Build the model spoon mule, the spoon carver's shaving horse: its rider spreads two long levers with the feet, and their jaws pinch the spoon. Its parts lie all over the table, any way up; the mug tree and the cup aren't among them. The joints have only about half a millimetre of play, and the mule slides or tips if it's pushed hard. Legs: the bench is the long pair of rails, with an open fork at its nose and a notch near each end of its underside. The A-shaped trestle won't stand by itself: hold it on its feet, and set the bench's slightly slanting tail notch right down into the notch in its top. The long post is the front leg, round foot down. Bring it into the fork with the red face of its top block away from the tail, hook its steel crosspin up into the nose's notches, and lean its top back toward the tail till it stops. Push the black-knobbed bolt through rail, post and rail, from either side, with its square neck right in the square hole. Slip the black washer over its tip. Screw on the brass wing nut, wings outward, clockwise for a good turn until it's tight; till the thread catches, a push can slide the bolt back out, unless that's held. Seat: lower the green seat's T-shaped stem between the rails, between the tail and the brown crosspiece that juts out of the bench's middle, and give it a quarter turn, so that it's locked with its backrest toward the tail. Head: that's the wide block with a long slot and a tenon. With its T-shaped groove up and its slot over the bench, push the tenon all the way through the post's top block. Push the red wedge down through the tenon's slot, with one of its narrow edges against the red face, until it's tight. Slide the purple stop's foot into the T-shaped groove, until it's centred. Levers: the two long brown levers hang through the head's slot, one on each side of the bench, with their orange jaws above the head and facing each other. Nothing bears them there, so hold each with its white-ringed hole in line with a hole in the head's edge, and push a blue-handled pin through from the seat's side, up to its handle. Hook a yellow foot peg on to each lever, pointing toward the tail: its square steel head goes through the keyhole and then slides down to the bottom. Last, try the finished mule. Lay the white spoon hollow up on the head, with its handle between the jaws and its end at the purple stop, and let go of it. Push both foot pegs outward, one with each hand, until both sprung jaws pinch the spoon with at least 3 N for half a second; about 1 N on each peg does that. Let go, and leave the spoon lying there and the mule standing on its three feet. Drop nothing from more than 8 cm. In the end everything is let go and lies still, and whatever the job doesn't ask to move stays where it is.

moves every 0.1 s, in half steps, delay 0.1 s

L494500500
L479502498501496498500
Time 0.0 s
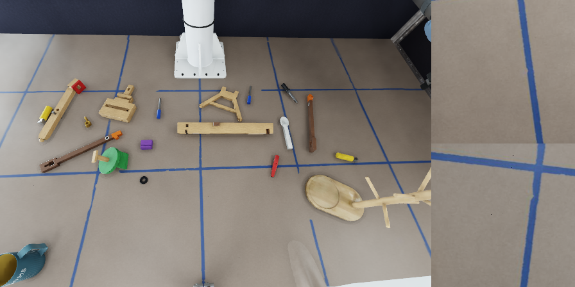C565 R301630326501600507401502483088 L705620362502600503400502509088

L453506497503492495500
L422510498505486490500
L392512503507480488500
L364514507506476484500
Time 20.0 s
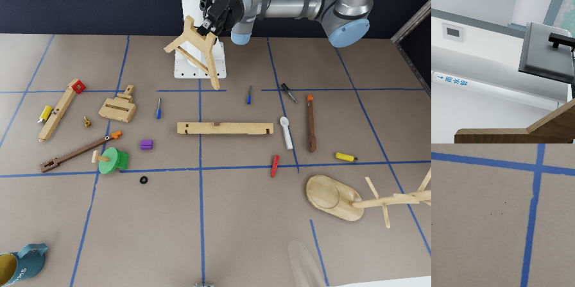C565 R301630326501600507401502483035 L495579360445497416478597511038

R502508506506496505500
R504516513510492512500
R507524523518486520500
R510530533524478526500
R512536547533472534500
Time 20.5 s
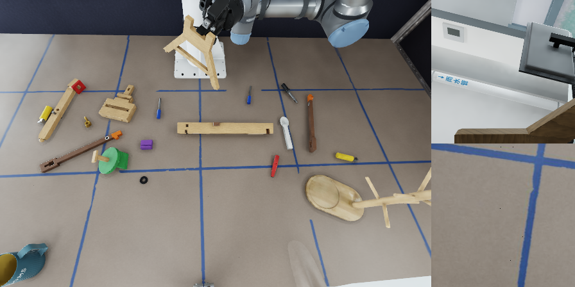C565 R302632327496599511402499481035 L495578360445497416478597511038

R511536559542464542500
R513530573552458547500
R515520585560450553500
R516504595567442557500
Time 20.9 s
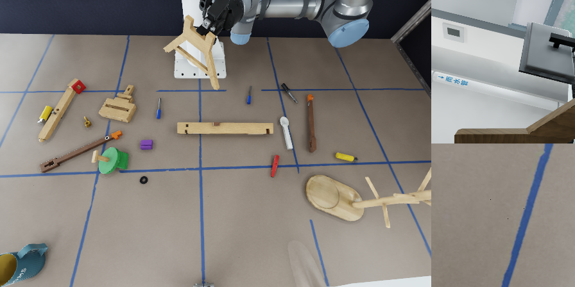C565 R303637334478594525407487466035 L495578360445497416478597511038

R520484601575436561500
R522460602581430563500
R529436598588424566500
R537412589595420566500
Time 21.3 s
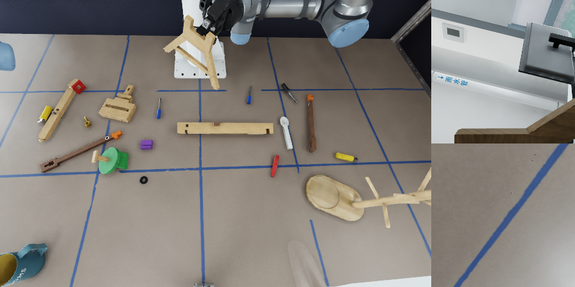C565 R305636346447574542423480439035 L495579360445497416478597511038

R546390578602418568500
R560372561605418567500
R574358545608418568500
R589352526610420567500
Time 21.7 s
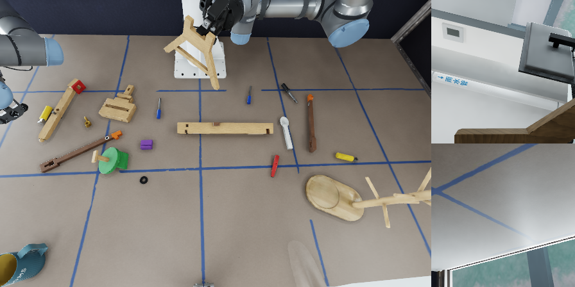C565 R309626355420542543449490414035 L495579360445497416478597511038

R605350508609422566500
R619354494607426564500
R633364483602430563500
R641378475597436561500
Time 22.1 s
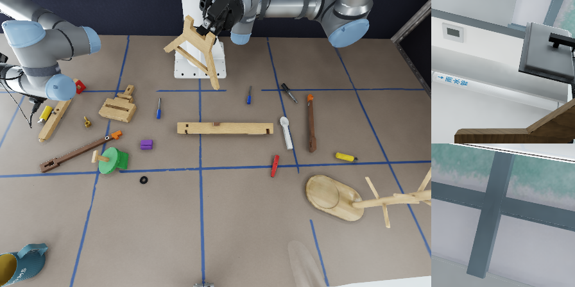C565 R321607358402497518482527406035 L495579360445497416478597511038

R644394472590440559500
R640410471581448555500
R632428473571454550500
R616444476561462542500
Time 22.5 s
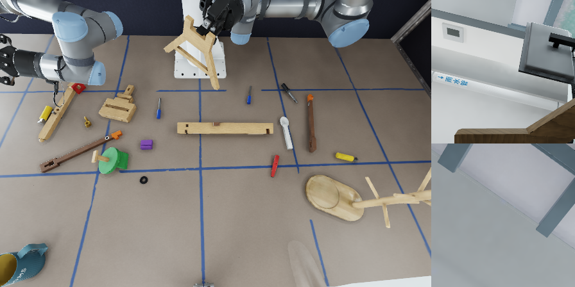C565 R338593355405471487494559419035 L495579360445497416478597511038

R597458482548470534500
R571472487535478525500
R548482492522486517500
R528490496513492509500
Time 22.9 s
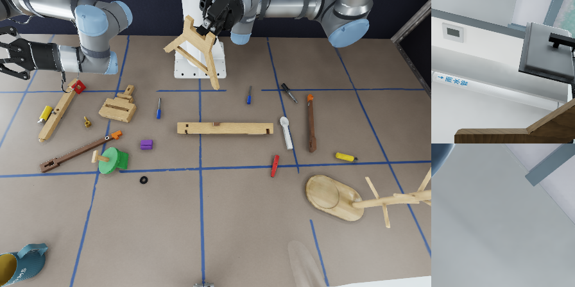C565 R350587353413462467494574433035 L495579360445497416478597511038

R514496498506496505500
R506498498
hold
hold
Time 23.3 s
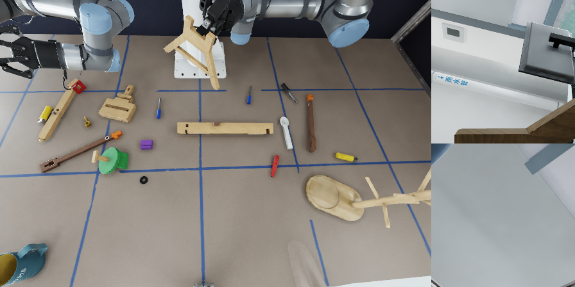C565 R352586352416461463493576435035 L495578360445497416478597511038

hold
R507494494502498501500
R521482479508496506500
R546460457518490511500
R575432430528486517500
R604404402539480526500
R633378379548476534500
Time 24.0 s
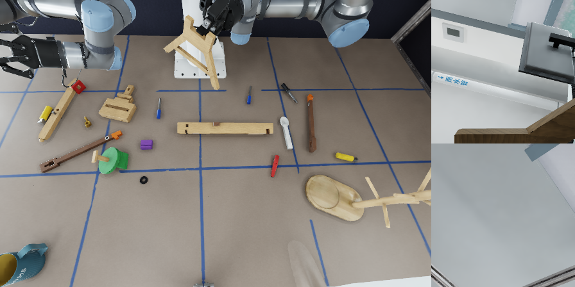C565 R357582348419460458492580440035 L495578360445497416478597511038

R658358363554470542500
R676340354561468551500
R638374388547474540500
R645366390549472546500
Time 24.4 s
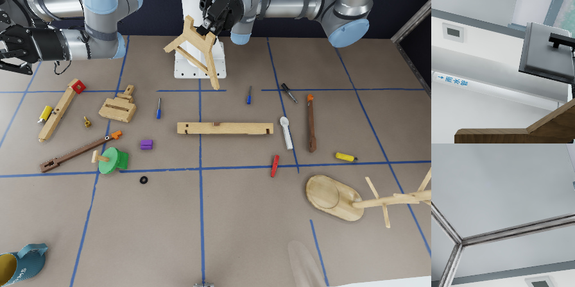C565 R375567332431459440484589458035 L495578360445497416478597511038

R650362395549470552500
R664348393552468562500
R674342398553466568500
R671346409551466573500
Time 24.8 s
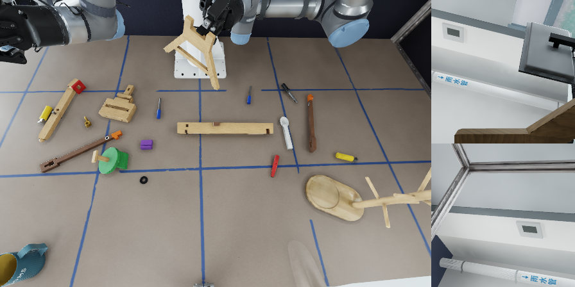C565 R394550319449461424469591474035 L495578360445497416478597511038

R659358425546466570500
R642374443539468568500
R620394460532472559500
R594414474525476549500
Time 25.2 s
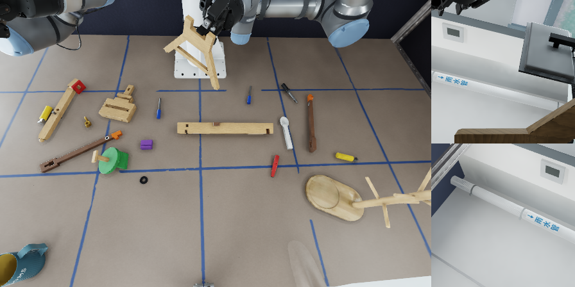C565 R412535310469465411448584485035 L495578360445497416478597511038

R566438484517482537500
R541460490511488524500
R522476496506494513500
R510486497504498505500
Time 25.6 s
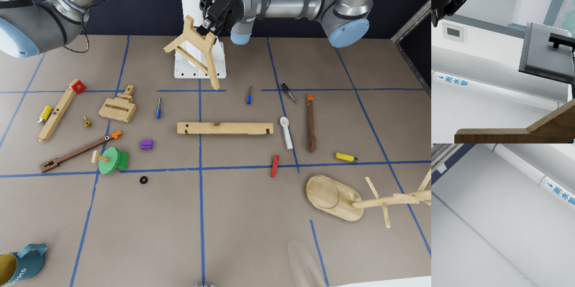C565 R423525307485470406434574488035 L495578360445497416478597511038

R504492499
R499494498
hold
hold
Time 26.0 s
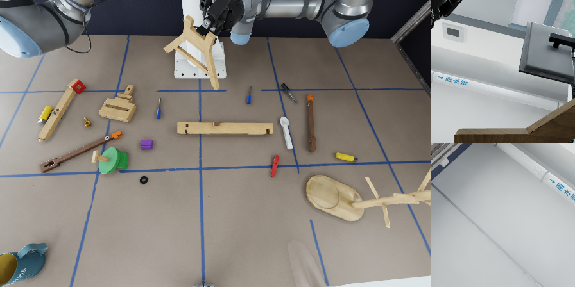C565 R424524306486471405432573488035 L495578360445497416478597511038

hold
hold
R507502502501498504500
R527508507508492512500
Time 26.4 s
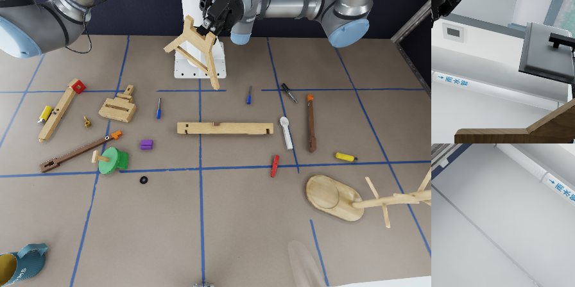C565 R424523306486471405432573488035 L495578360445497416478597511038

R555518517516484526500
R590532530527474542500
R621548548538464558500
R646566571546454572500
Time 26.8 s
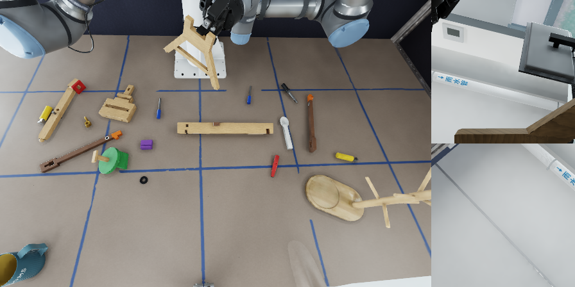C565 R429525308493476403426567489035 L495578360445497416478597511038

R661584598552444585500
R665602628557434594500
R658616660559424599500
R642626691559416601500
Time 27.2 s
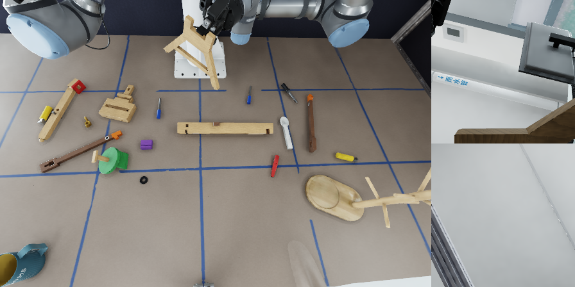C565 R448534318519499402411542483035 L495578360445497416478597511038

R601600658546432578500
R582600676544428577500
R559598691543424573500
R543598715545418574500
